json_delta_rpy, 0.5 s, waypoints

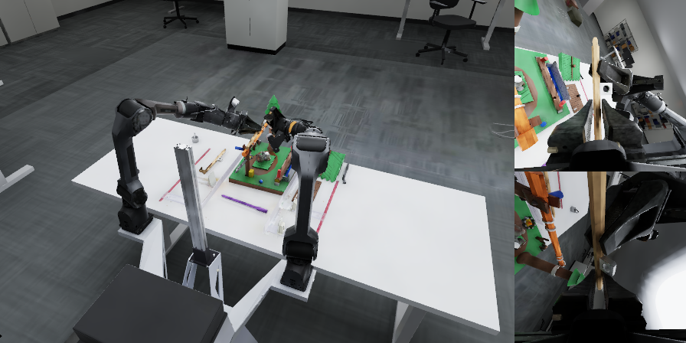R 432 -27 288, 51 85 -10, -28 28 92, 11. L 378 -4 271, 37 -86 -35, -35 -48 81, 14. Camera -614 -423 926, 72 31 -62, 38 -92 -1

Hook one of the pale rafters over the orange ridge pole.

{"right": {"position": {"x": 1.0, "y": 0.0, "z": -0.7}, "rotation": {"roll": 0.0, "pitch": -0.1, "yaw": -0.1}, "grip": 0.00}, "left": {"position": {"x": -19.1, "y": 42.3, "z": 11.8}, "rotation": {"roll": 2.8, "pitch": -2.8, "yaw": -0.7}, "grip": 0.29}}
